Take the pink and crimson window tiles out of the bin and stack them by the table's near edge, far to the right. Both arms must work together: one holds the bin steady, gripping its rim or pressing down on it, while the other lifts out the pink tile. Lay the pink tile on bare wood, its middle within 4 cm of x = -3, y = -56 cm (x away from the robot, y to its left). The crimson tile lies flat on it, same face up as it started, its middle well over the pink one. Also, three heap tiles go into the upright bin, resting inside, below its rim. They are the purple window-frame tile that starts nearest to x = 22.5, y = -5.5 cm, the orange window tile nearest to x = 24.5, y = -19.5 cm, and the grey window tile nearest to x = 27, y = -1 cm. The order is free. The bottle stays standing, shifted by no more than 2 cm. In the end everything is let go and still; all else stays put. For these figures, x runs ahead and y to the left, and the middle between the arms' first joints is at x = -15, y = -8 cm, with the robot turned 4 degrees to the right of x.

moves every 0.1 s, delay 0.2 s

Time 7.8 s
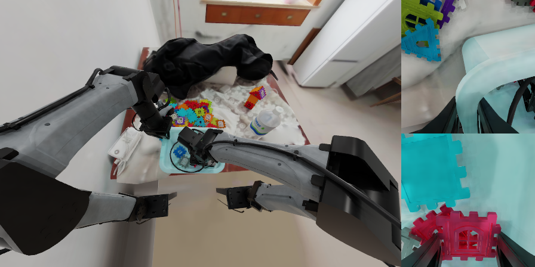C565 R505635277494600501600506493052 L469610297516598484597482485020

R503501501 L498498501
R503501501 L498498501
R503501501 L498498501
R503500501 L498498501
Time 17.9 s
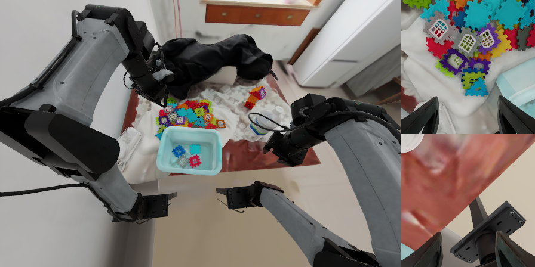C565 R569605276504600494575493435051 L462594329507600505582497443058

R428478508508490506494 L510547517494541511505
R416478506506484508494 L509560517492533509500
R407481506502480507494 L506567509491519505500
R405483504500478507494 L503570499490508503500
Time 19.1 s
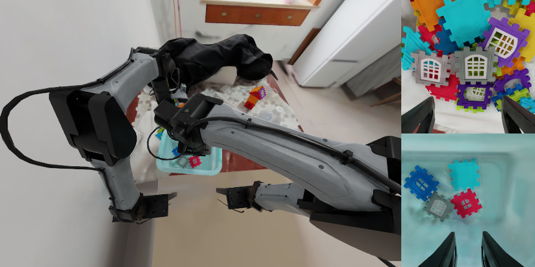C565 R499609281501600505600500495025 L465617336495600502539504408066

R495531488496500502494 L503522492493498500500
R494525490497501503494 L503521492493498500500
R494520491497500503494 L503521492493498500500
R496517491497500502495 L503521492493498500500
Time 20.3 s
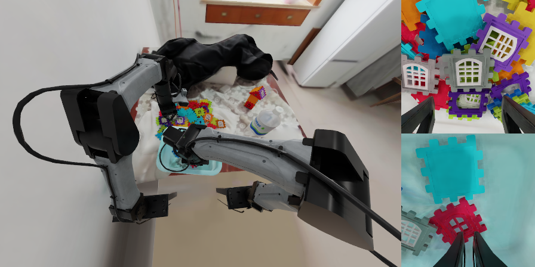C565 R501630277505600502600495494011 L465622334493600496539499408066

R491497495498499505500 L502501500
R492497495498499505500 L502501500
R492497495498499505500 L502501500
R491497496499499505500 L502501500
R491497496499499505500
R491497496498499505500
R492497496498499505500
R492497495498499505500
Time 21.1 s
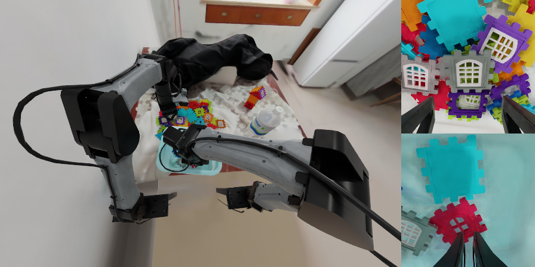C565 R501630277505600502600495494011 L465623334493600496540499408066

R492497496498499505500
R492497496498499505500
R492496496498499505500
R491496496498499505500
R491497496498499505500
R491497496498499505500
R492497496498499505500
R492496496499499505500
R491496496498499505500
R488501496498500505500
R485505497498500506500
R485509496498499506500
R488511494498499505500
R492511493497499504500
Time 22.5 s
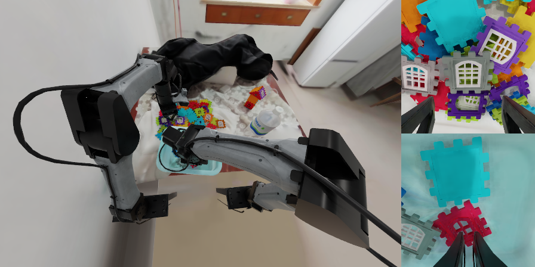C565 R499632278504600503600496494011 L465623334494600496540499409066

R494510492497499503500
R494505493497499503500
R493502494497499504500
R493502494497499504500
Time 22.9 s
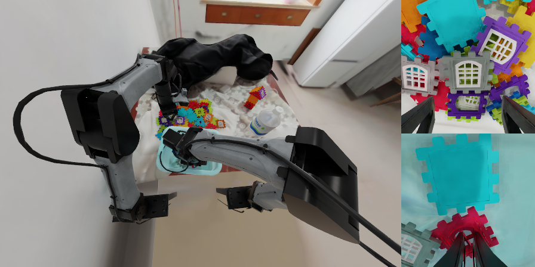C565 R499635278504600503600496494011 L465623334494600496540499409066

R493502493497499503500
R493502493497499503500
R493502494497499504500
R493502494497499504500
R493502493497499504500
R493502493497499504500
R493502493497499503500
R499502493497499503500
R504502493497499502500
R510502492497499501500
R516502492497499500500
R520503491496498499500
R522503493497498499500
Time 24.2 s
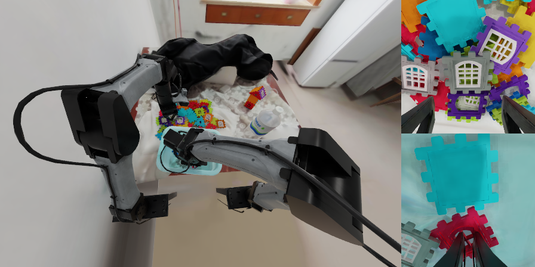C565 R500635278503600504600497494011 L465623334494600496540499409066

R523503493496499498500
R523503493496499497500
R516497493496499498500
R510492492496499498500
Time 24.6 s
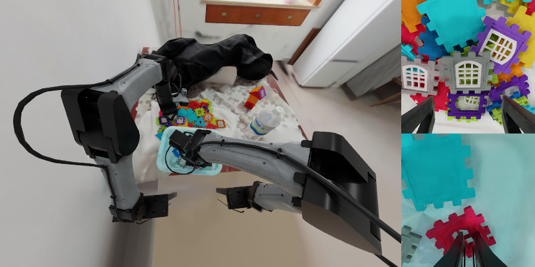C565 R504635277504600503600496494011 L465623334494600496540499409066

R500485494497498500504
R490478497498497504500
R477472502499496510529
R470469504500494513527
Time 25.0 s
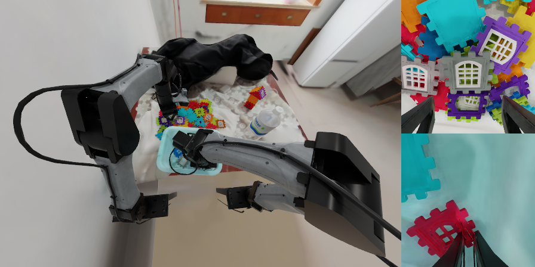C565 R510634274513599499599487494013 L465623334494600496540499409066

R471475503500494514537
R473480501499494514525
R479488497499495512522
R483493497499496511511
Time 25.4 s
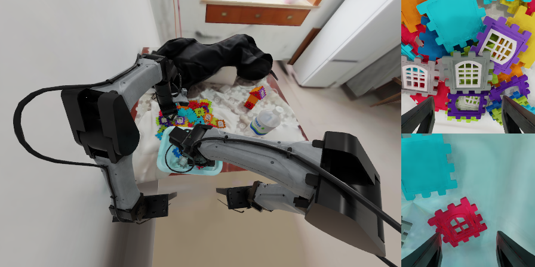C565 R507630276511599500599489496059 L465623334494600496540499409066

R484493497499497510505
R487492495498497509500
R489492494497497508500
R488492494497497508500
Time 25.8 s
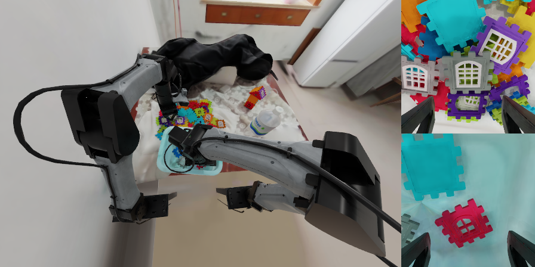C565 R506630277508600501600492497074 L465623334494600496540499409066

R489492494498497508500
R489492494498497508500
R489492494498497508500
R489492494498497508500
R489492494498497508500
R489492494498497508500
R490493495498498507500
R493495496498498505500
R496498498
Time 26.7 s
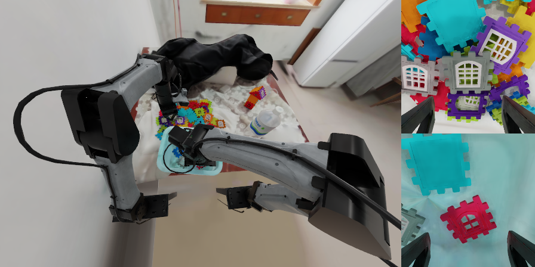C565 R504629276504600500600496498074 L465623334494600496540499409066

R497499499
R498499500
R498499500
R499499500
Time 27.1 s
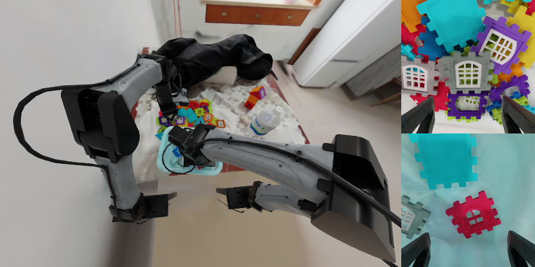C565 R503628275502600498600498500074 L465623334494600496540499409066

R498498500
R499498500
R498498500
R498498500
R498498500
R498498500
R498498500
R499499501
R499499501
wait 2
R501503503502498500500 L503504503502501497500
R503507506503495500500 L506509506505501494500
R506512505503494499500 L505511502504501494500
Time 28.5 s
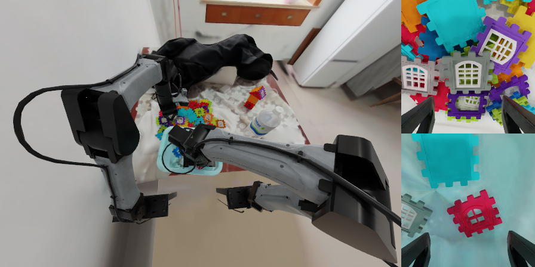C565 R503628275501600498600499500074 L465623334494600497540499409066

R509514505503494498500 L503507497503501495500
R508514504503497498500 L501500497502501496500
R507514504502499498500 L500496498502501497500
R507513503501500497500 L499499497
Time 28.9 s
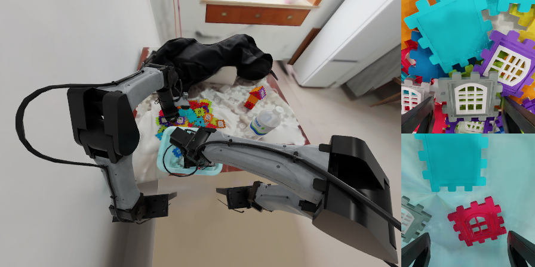C565 R503632275499600500600501506074 L467630335498600499540500408066

R508514502501500496500 L499502496
R508512502500500495500 L499502496
R508510502500500495500 L499502496
R507508502500500495500 L499502497
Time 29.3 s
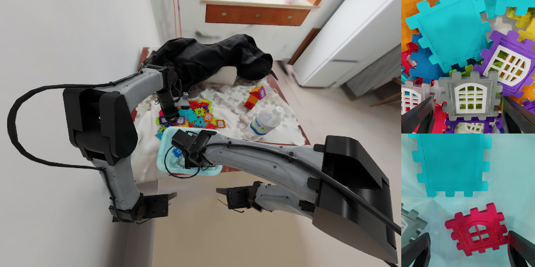C565 R503634275498600501600502507074 L467630335499600501539501408066

R507508502500501495500 L498502496
R507508502500501495500 L499502497
R507508502500501495500 L499502496
R507508502500501495500 L498502496
R507508502500501495500 L499502496
R506507502500501496500 L499502497
R506506502500501497500 L499502496
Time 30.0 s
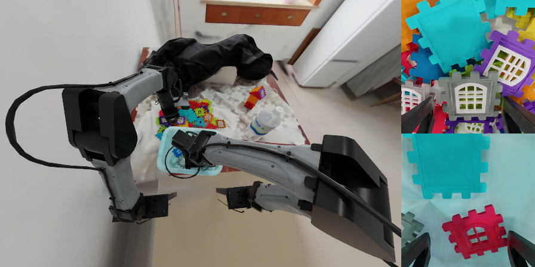C565 R504635275499600501600501507074 L467630335499600501539502408066

R506506502500501497500 L498502497
R506500501500501496500 L499502496
R506495500499501495500 L499502497
R503489504502501496500 L498502497
R497483508505501499500 L498502496
R492483513509501501500 L499502496
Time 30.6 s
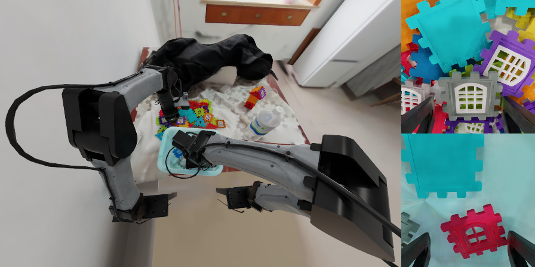C565 R505635275502600500600498507075 L467630335499600501539502408066

R492484515511501503500 L499502497
R493489511509501503500 L498502496
R495494507506501503500 L499502497
R495496505504501503500 L498502496
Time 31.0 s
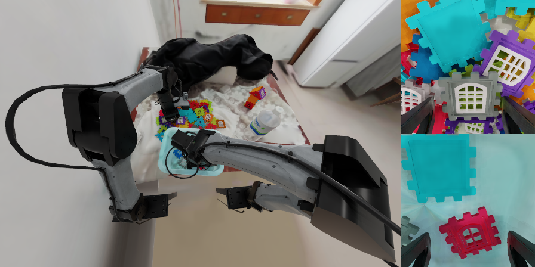C565 R506633276505600505600495508075 L467630335499600501539502408066

R497496503503502502500 L498502496
R499496501 L499502496
R498496502 L498502496
R498496502 L498502496
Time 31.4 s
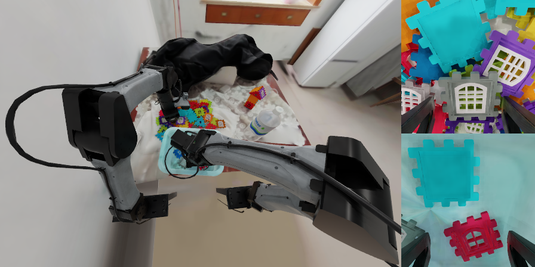C565 R505633278504600508600496508075 L467630335499600501539502408066

R498496501 L499502496
R498496501 L499502496
R498496501 L498502497
R498496501 L498502497
R498496501 L499502496
R499496501 L499502496
R499497501 L498502497
L498502497
L499502497
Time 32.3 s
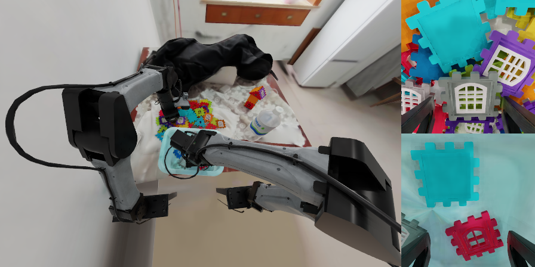C565 R505632278503600509600496506075 L467630335499600501539502408066

L499502496
R501502500 L498502497
R503505499500499501500 L498502496
R503508499 L499502496
R503509499 L498502497
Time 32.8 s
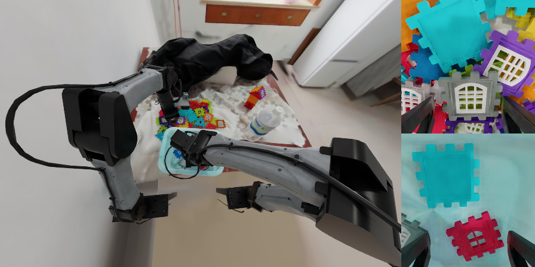C565 R505633278502600510600497506075 L467630335500600502539502408066

R503509499 L498502496
R504510499 L499502496
R504508499 L498502496
R503505499 L498502496
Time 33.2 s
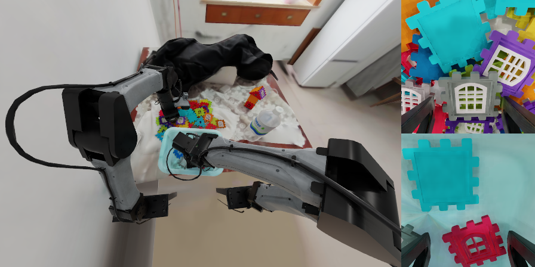C565 R506635278501599510600498506075 L467630335500600502539502408066

R503504499 L499502496
R503504499 L498502496
R503504499 L498502497
R503504499 L498502497
R503504499 L498502496
R503504499 L499502496
R502504499498500498495 L498502497498500499495
R502504499498499498495 L498502496498500499495
R502504499498499498493 L498502497499500500493
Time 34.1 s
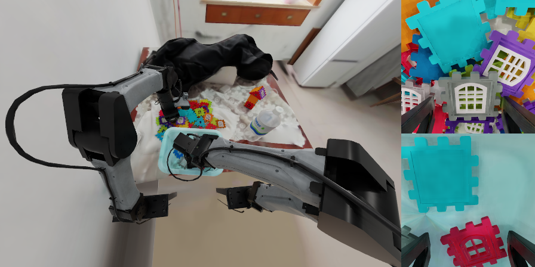C565 R506636278501599511600499506074 L467630335500600501539501408065

R502504499498499498493 L497502497499500500493
R502504498498499498493 L496502498499500501493
R502504498498499498493 L496501498499500501493
R502504498499499498493 L495501498499500501493
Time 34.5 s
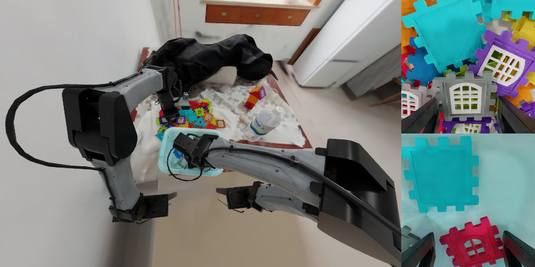C565 R506636277501599511600499506064 L468630334501600501539500408055

R502504499499499498493 L495501499499500502493
R503504499499500498493 L495501499499500502495
R503504499499500498495 L495501499500500502495
R503504499499500498495 L495501500500500502506
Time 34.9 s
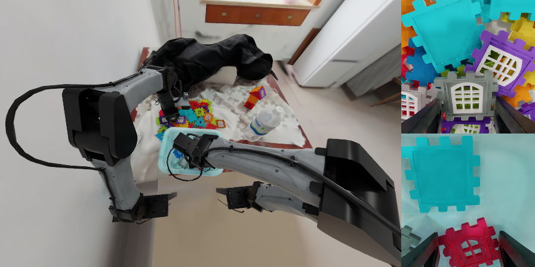C565 R505636277500599510600499506057 L468630334502600501539500408051

R503504499499500498506 L495501499
R503504499 L495501499
R503504499 L494501499
R503504499 L494501499
R503504499 L495501499
R503503499 L495501499
R503503499 L494501499
R503503499 L494501499
R503503499 L494501499
R503503498 L495501499
R502503498 L495501499
R503503499 L495501499
R503503499 L496501499
R503503499 L496501499
R503503499 L496501499
R503503499 L496501499
R503503498 L496501499
R502503498 L496501499
R503503499 L496501499
R503503499 L496501499
R503503499 L496501499
R503503499 L496501499
R503503498 L496501499
R502503498 L496501499
R503503499 L496501499
R500491500 L497501499
R497479502499500500500 L497501499
R493468502498502501500 L497501499
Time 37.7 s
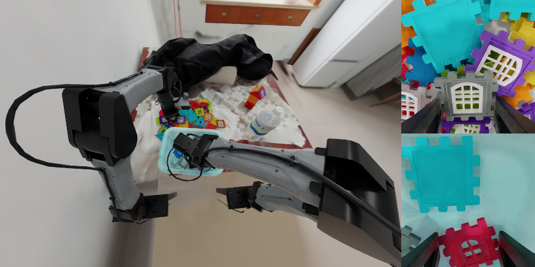C565 R506636277501599510600499506057 L468630334502600501539500408051

R484458505498505506500 L497501499
R483450503496511509500 L497501499
R486445499493516511500 L497501499
R488434501495515511500 L497501499
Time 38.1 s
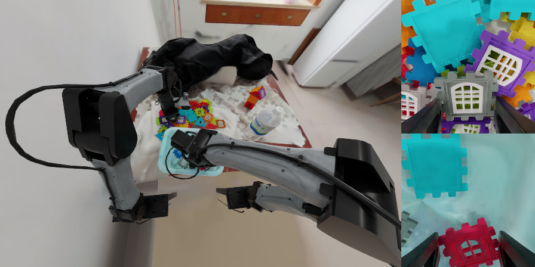C565 R507629276507600505600493505057 L468630334502600501539500408051

R488425504497512511500 L497501500
R491419509501509511500 L496494497498500501500
R495418513504507511500 L496486495497500501500
R508437513506508511500 L497471495497500501500
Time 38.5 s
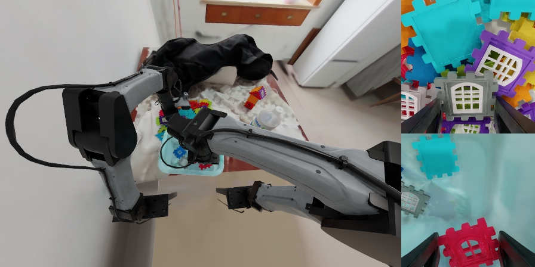C565 R508612275507600496600493494057 L468630334501600500539500408051

R518457512507509511500 L502456502500500499500
R542477506506512508500 L509437502505502497500
R558488502506514505500 L514426496507503496500
R575499498505516501500 L522424483510504495500
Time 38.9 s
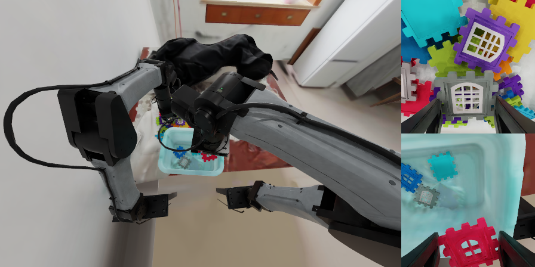C565 R512596279500600500599499484057 L465623329496600491539493408051

R582505498505516499500 L531420476516505493500
R585508499504516497500 L539431460515505492500
R585508499504514496500 L541448444511503493500
R584510501504511496500 L540469434505501494500
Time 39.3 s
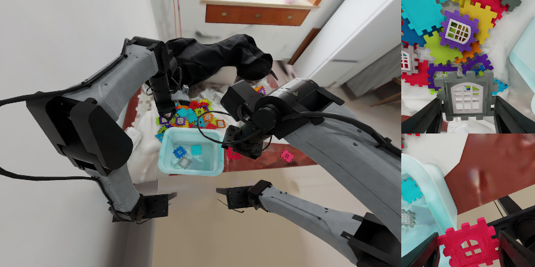C565 R537597280500600503592502461057 L469606322496600495534496406051

R584513503503508496500 L541479432504500494500
R583516508504505496500 L540496439504500493500
R581519508503502496500 L540509446505499492500
R578523507501500496500 L530530462503498492500
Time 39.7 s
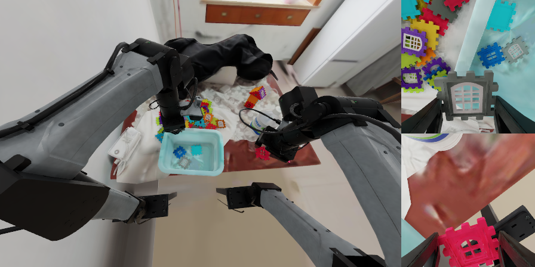C565 R567602281504600505578500438057 L481599300497600498526499403051

R575525507500500497500 L521545473502497493500
R573526507500500499500 L512549483500497494500
R572526507500502499500 L508546485499498495500
R559526508501502500500 L507537489499498495500
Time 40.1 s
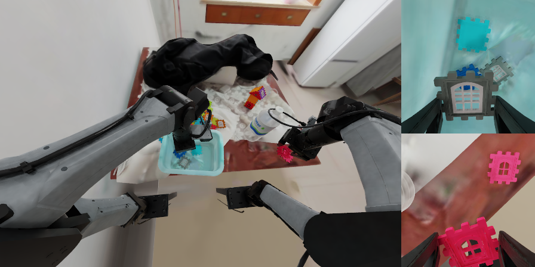C565 R595612284509599506571498429057 L488614289499600502523503403051

R549523511503501498500 L507534490498499496500
R528517508503500499500 L506524490497499497500
R513513504502500501500 L505518490496499498500
R505504503 L508506493497499497515
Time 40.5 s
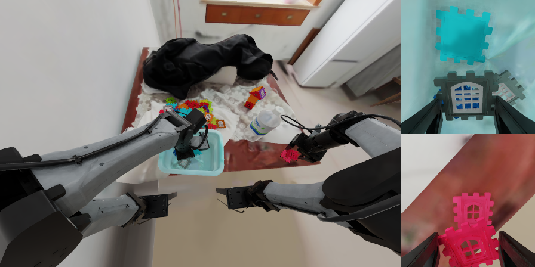C565 R613625285507600502567497426057 L487630286499600502524502403051

R503500503 L511499497499499496515
R502498503 L513495499500499495508
R502497503 L512495499500499495500
R502497503 L512495499500499495500
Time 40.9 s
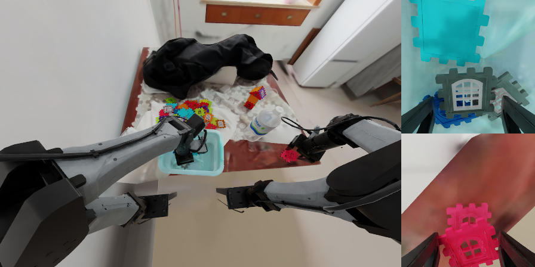C565 R614628285507600501567496426057 L485634284497600499524500403065

R502497503 L512495500500498495500
R502497503 L512495500500499495500
R502498503 L512495500500499495500
R502497503 L512495500500499495500
R501498503 L512495500500499495500
R501498502 L512495500500499495500
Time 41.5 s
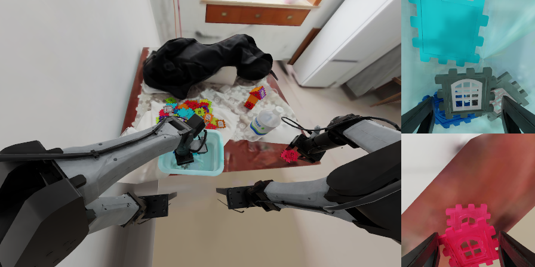C565 R615628285507600502567497426057 L485634284497600499524500403065

R501498502 L512495500500499495500
R501498502 L510495500500499496500
R501498503 L508495502500499497500
R501498503 L506495503
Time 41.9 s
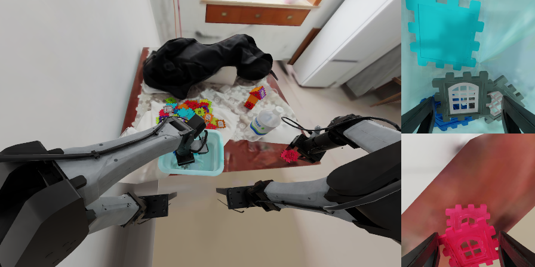C565 R615628285507600502567497426057 L487634284498600498525499403065

R501498502 L506495503
R501498502 L506495503
R501498502 L506495503
R501498502 L506495503
R501498502 L505495504
R501498502 L505495503
R501498502 L503497502
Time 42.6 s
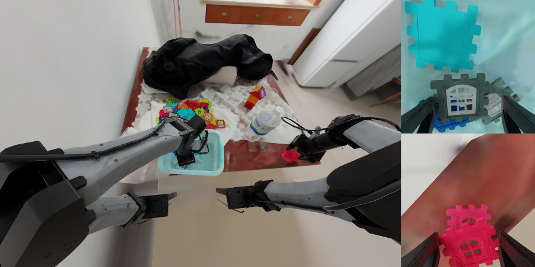C565 R615628285506600502567498426057 L488633283499600498525498403065

R501498501 L502498502
R501498501 L502497502
R501498501 L502498502
R501498501 L502498502
R501498501 L502498502
R501498501 L502498502
R501498501 L502498502
R501498501 L501498501
R501498501
